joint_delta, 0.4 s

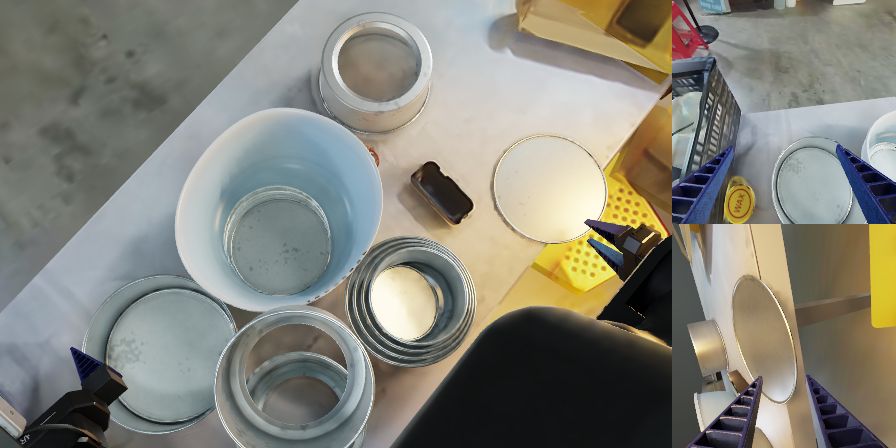R joints 39 -42 32 -65 -47 -50 6, 30 -445 22, 77 -20 -60, -58 15 -80, 44. L joints -8 8 8 -137 15 83 91, 443 219 308, 81 -13 -57, -13 -99 3, 103. Camera 190 3 1087, 15 -18 -97, -76 -65 0

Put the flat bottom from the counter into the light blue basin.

R441515509556505513519501
